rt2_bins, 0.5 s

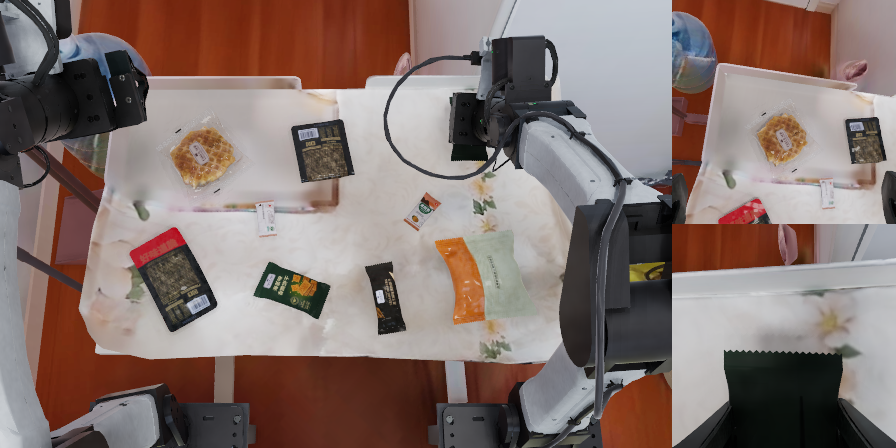R 434 -183 57, 51 13 -85, 2 -99 -14, 47. L 335 257 298, 62 -9 -78, 9 -98 19, 98. Camera 1 1 864, 32 1 -95, 0 -100 -1

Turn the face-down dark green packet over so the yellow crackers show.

0 128 152 153 197 117 105 147 168 98 110 62 113 147 0
